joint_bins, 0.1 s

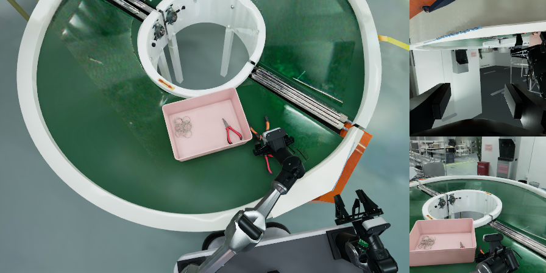R joints 3 0 1 -2 15 7, 191 -293 119, 99 4 -16, -3 100 6, 71. L joints -53 150 -137 41 65 -74, 469 -84 25, 70 9 -71, -15 99 -2, 70. Camera 246 211 996, 27 -5 -96, -18 -98 0

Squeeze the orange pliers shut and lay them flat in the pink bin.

128 128 128 128 128 128 255 128 127 129 128 128 128 254
